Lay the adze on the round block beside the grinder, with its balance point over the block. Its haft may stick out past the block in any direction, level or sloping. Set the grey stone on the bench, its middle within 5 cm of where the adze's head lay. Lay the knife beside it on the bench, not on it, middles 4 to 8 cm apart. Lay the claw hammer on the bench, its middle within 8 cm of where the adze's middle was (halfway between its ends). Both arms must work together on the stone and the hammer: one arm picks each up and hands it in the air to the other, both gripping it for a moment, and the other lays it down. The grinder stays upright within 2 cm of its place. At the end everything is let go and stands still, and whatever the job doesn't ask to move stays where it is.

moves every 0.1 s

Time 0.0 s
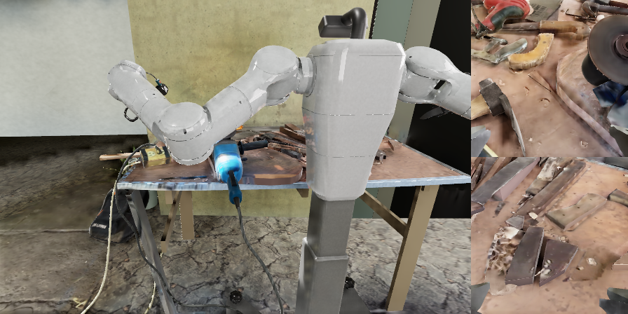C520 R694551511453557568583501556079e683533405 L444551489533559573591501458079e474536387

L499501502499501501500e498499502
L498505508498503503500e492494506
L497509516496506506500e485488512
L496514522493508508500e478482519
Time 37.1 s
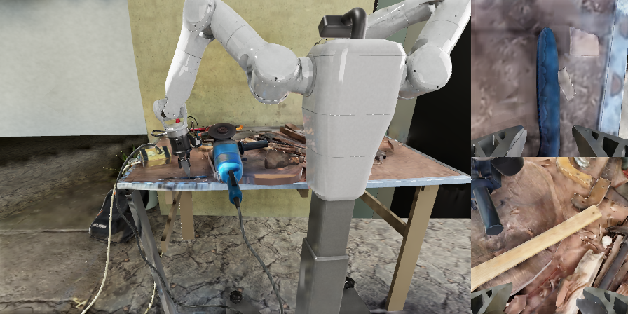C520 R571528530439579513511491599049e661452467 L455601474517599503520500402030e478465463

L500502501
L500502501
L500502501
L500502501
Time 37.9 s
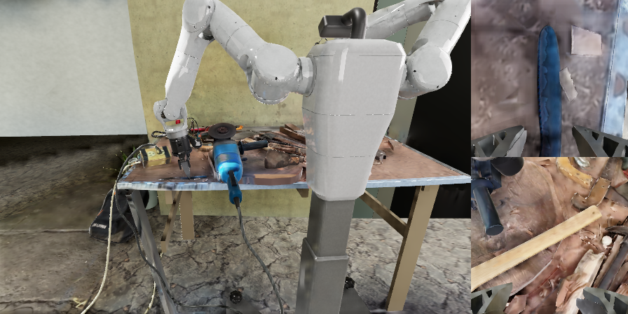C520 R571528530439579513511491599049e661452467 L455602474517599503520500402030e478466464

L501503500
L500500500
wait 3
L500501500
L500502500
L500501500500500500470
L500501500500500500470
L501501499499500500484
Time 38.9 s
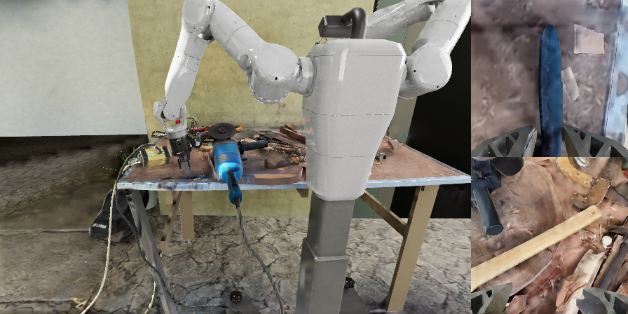C520 R571528530439579513511491599049e661452467 L455602474517598504520500402016e478466463

L501501499499500500484
L501501499500500500484
L501491499
L501480499
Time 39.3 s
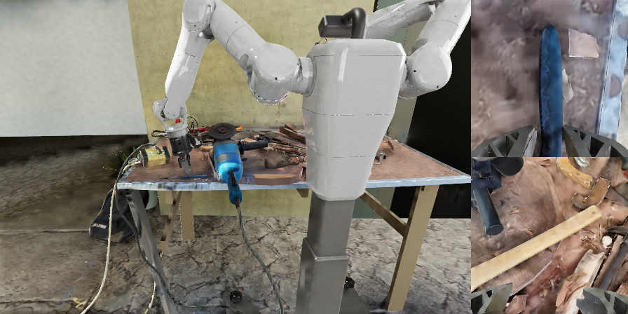C520 R571528530439579513511491599049e661452467 L456601473517598503520500402016e478465463

L495472509500493501490
L491471516500485501490
L488471518501484501490
L488471518501484501490
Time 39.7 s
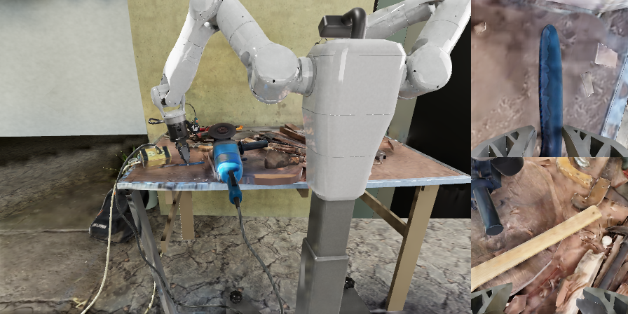C520 R571528530439579513511491599049e661452467 L453589479516598507541499409016e485458462

L488471518500483501490
L487471519500483501490
L487471519501484501490
L488471519501484501490
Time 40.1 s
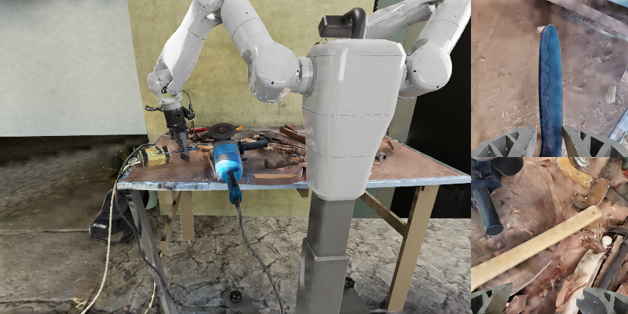C520 R571528530439579513511491599049e661452467 L449579485515598510560499420016e488454460

L488471519501483501490
L488470519501483501490
L493482512501491501490
L497493505
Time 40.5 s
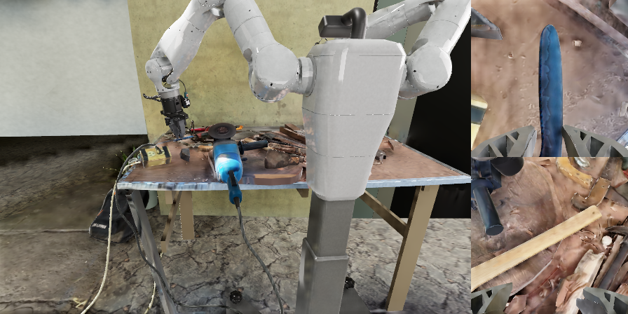C520 R571528530439579513511491599049e661452467 L445569491512598513576500435016e491451458

L500498501
hold
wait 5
L498501506500499501490e500502503
L494504521501495503490e499505509
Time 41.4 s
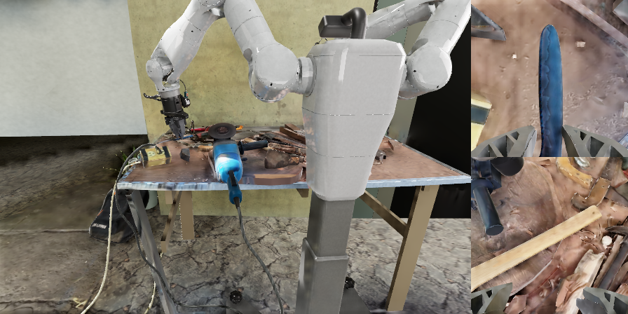C520 R571528530439579513511491599049e661452467 L444569493510599514578501437016e491452459

L490507541503490505490e499510517
L491511555504487505490e498515523
L495516562503484504490e498520527
L503521564503481502490e497524529
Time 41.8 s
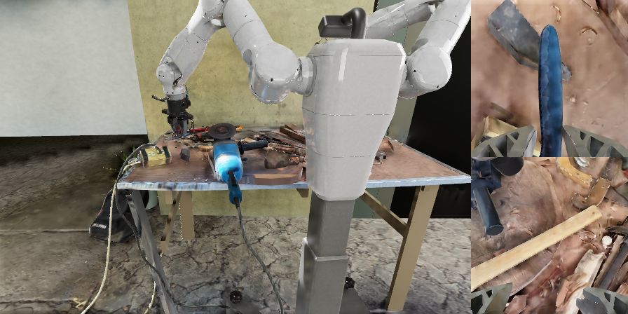C520 R571528530439579513511491599049e661452467 L440573516499598520590510458016e491458468

L513525561502481500490e498526528
L522527553500481497490e498527526
L528528543499482494490e498526523
L529526533499485493490e498524519
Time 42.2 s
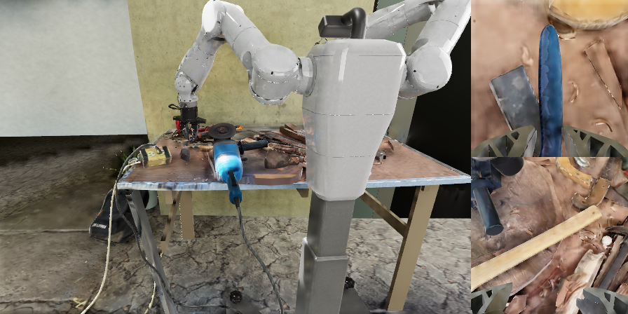C520 R571528530439579513511491599049e661452467 L449583536497598519599505485016e490468477

L526521522498489494490e499519514
L517513512498493496490e499512508
L507506505500497498490e499505503
L501502501
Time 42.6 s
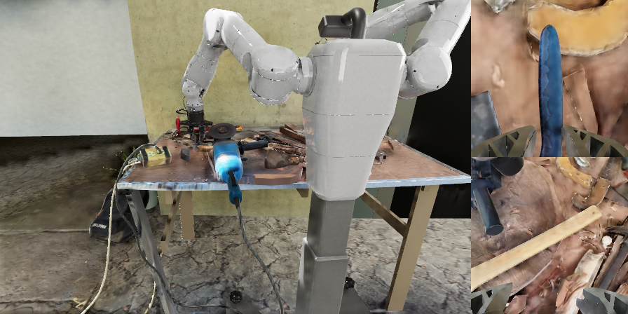C520 R571528530439579513511491599049e661452467 L455588541500598518600501494016e490472481

hold
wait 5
L500504500500492500490
L500507500500484500490
L502509499499483499490
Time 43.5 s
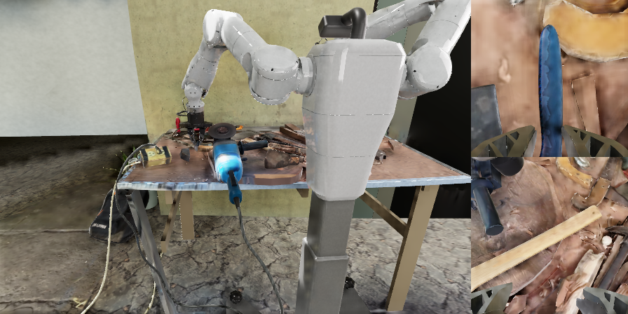C520 R571528530439579513511491599049e661452467 L454590541498598518599500510016e490472481

L502509499499483499490
L502508500500483500490
L502508500500483500490
L503511500499491500490
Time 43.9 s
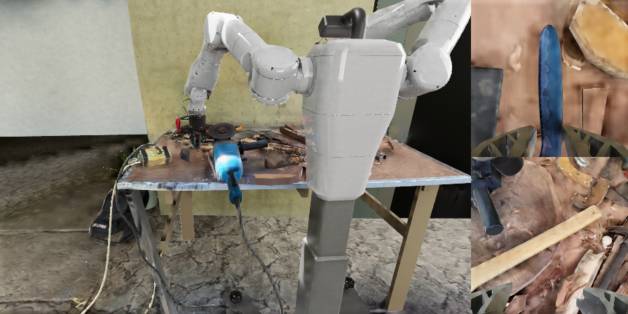C520 R571528530439579513511491599049e661452467 L454593541494598517594500534016e490474482

L503514500
L502514501e486510497
L501512501e483509494
L504511503
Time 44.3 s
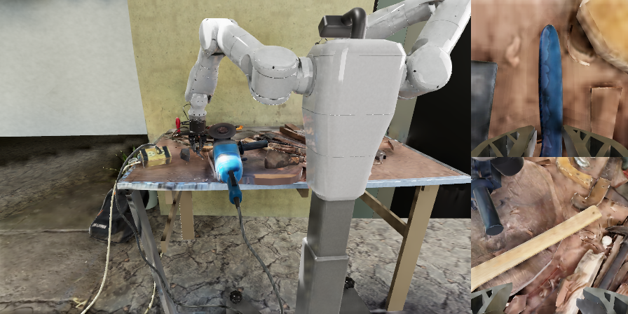C520 R571528530439579513511491599049e661452467 L454599540493598516594501535016e486478482

L503510503
L501508501
L501505501e490505495
L501502501500500500514e491503494
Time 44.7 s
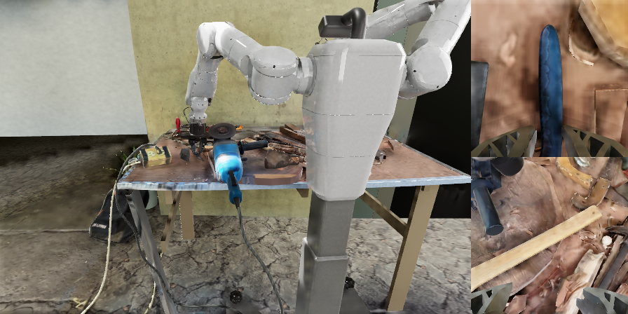C520 R571528530439579513511491599049e661452467 L454602540493599516594501535017e484480481

L503500502501500499509
L502499502501500499506
hold
L502499501
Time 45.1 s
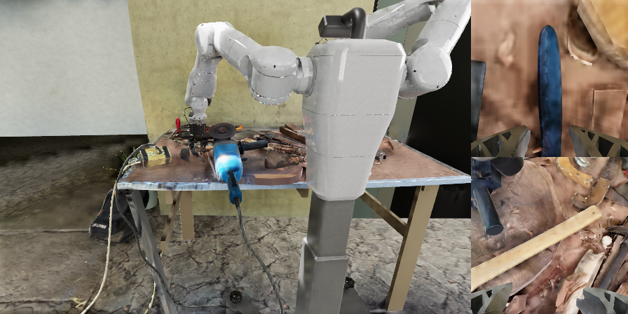C520 R571528530439579513511491599049e661452467 L454602541494598516594500535025e483480481

L502499502
L501487501
L501475500
L499462501
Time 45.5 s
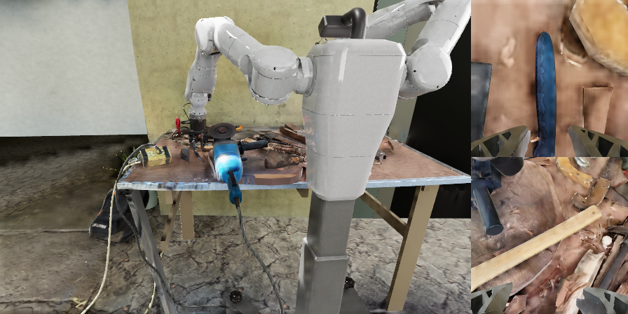C520 R571528530439579513511491599049e661452467 L455595541494599516594499535025e484476478

L499454501
L499465502500500501512
L499480502500500501512e496491489
L499493499500500500506e494498493
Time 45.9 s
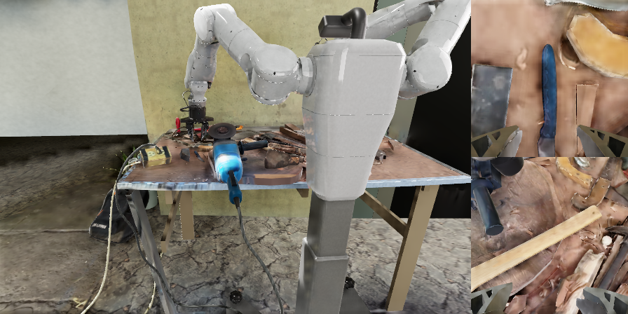C520 R571528530439578513511491599049e661452467 L454583541493599516594501535036e484470474

L501498501
hold
hold
hold
R499503505499501500500e497500504
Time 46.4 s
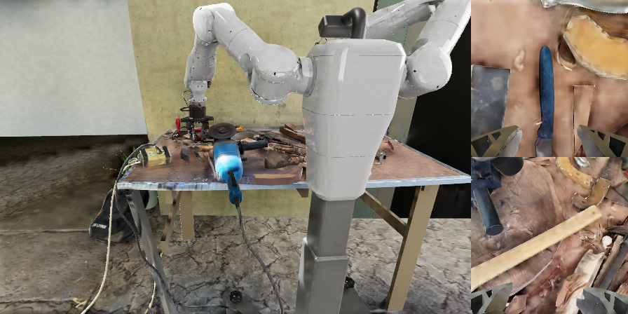C520 R571528531439578513511492599049e659452468 L454583541494598516594500535036e484469474

R496513519497506501500e487500514
R491528536495512502500e473501527
R490545550493517501500e460505540
R490560559493520500500e450514548
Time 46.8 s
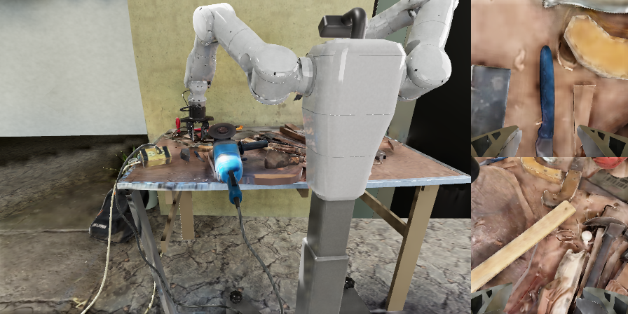C520 R567540548439577520531499595049e648454479 L454583541494598516594500535036e484469473

R488573562494521498500e443524551
R486581557496520497500e439535550
R482583548499518497500e440543543
R480579536500515497500e444546534
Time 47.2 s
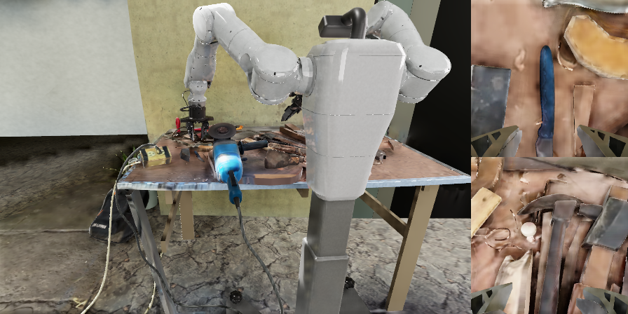C520 R560569572448578535558502581049e626467497 L454583541494598516594500535036e484469473

R478568524500512498500e451545524
R480552514501508498500e463537515
R486533505501504498500e478523507
R494514501e490510503
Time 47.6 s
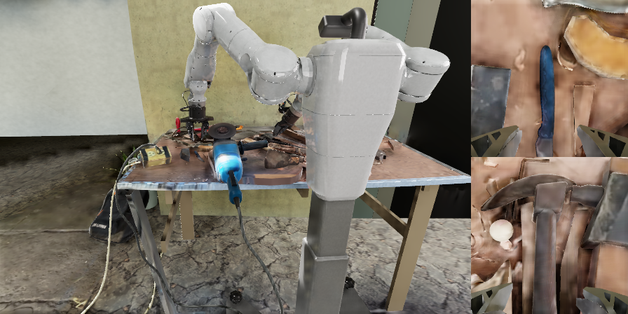C520 R554587577454579541567500575049e612479503 L454583541494598516594500535036e484469473

R498504500
hold
hold
hold
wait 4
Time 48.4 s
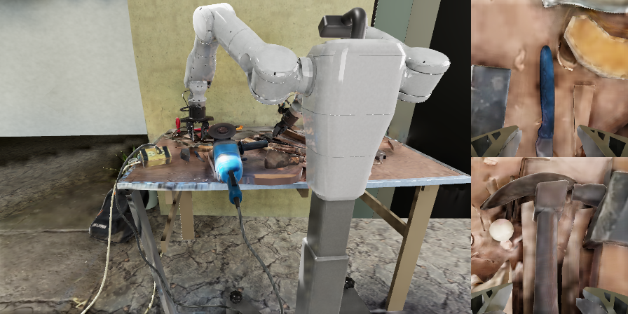C520 R553587577454579541567500575049e612480503 L454583541494598516594500535036e484469473

R498505502500500500484
R496511504500500500485
R496514504499500500492
R497511502
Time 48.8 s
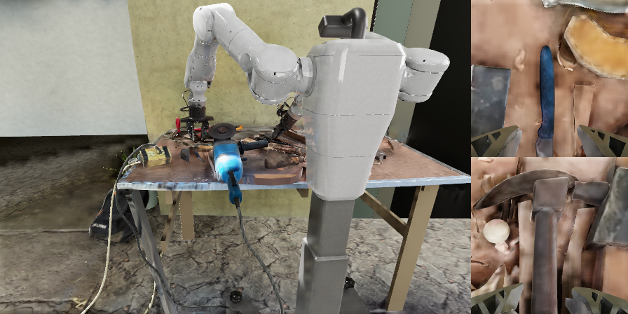C520 R552591579454579541567500574035e610484504 L454583541494598516594500535036e484469473

R496511503
R494512504
R494513504
R494512504
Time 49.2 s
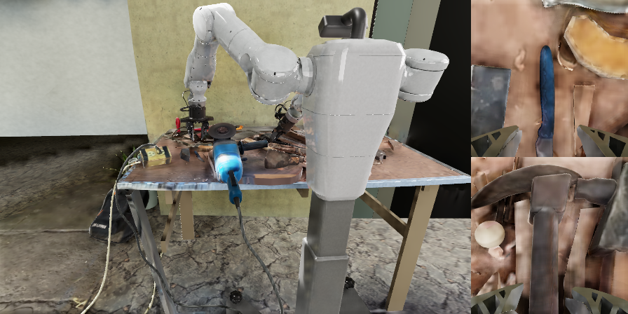C520 R550595581454579541567500574035e609489505 L454583541494598516594500535036e484469473

R495511504
R495510503
R496507502
R497505501
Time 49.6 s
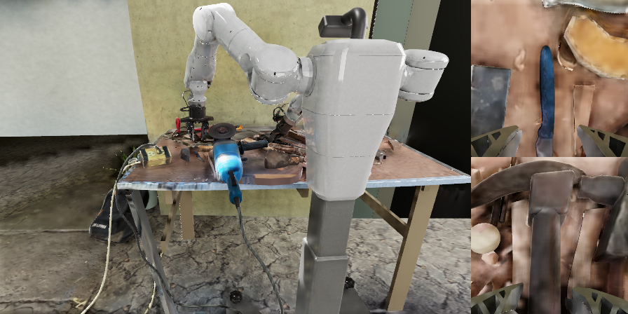C520 R548598583454579541567500574035e607493506 L454583541494598516594500535036e484469473

R499502500500500500465
R500501499500500500465
R501501499500500500480
R500501499500500500481
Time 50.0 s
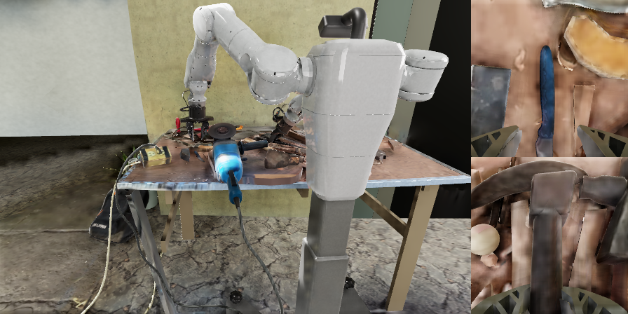C520 R548599583454579542567500574020e607494506 L454583541494598516594500535036e484469473

R500501499500500500481
R499492497
R498483496
R495462498
